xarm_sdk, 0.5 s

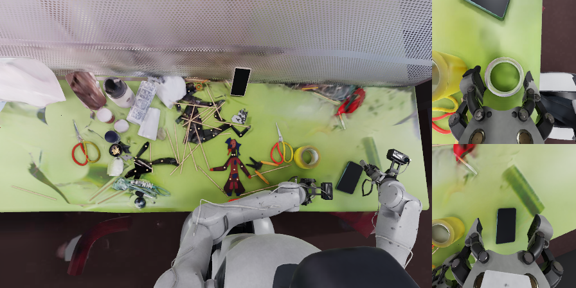R 322 -542 131, 51 -27 -82, -46 -89 0, 104. L 221 -304 35, 4 -68 -73, -100 0 -5, 85. Camera 294 195 1110, 13 -7 -99, -1 -100 7
right.set_servo_cartesian([322.4, -542.4, 131.5, 179.9, -35.2, -27.4])
right.set_gripper_position(730)
left.set_servo_cartesian([220.8, -303.8, 35.3, -175.8, -42.9, -92.7])
left.set_gripper_position(601)

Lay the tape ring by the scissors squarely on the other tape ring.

right.set_servo_cartesian([322.4, -542.3, 131.3, 179.9, -35.2, -27.4])
right.set_gripper_position(728)
left.set_servo_cartesian([220.5, -301.9, 29.0, -175.9, -42.7, -92.6])
left.set_gripper_position(557)
